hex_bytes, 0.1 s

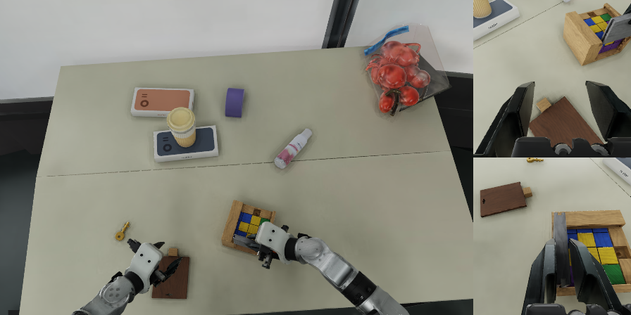R 14 954 235, -82 50 27, 32 0 95, 12. L -168 936 207, 54 53 66, 78 0 -63, 50. Camera 1058, -2 90 43, 100 2 0

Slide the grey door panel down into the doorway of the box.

8117FF7F3800800800FFF800800800800800800632
